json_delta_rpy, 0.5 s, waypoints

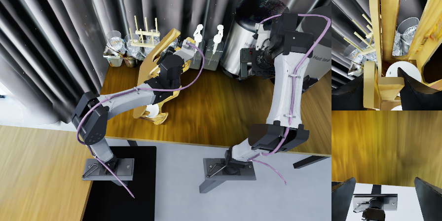R 274 -321 311, 50 -2 -87, 0 -100 2, 87. L 404 9 300, 100 0 -3, -1 -84 -54, 37. Camera -198 7 861, 50 1 -86, 0 -100 -1

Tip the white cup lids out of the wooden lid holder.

{"right": {"position": {"x": 0.1, "y": 0.0, "z": 0.1}}, "left": {"position": {"x": 17.8, "y": 0.6, "z": -49.7}, "rotation": {"roll": 26.6, "pitch": -1.3, "yaw": 8.3}, "grip": 0.00}}
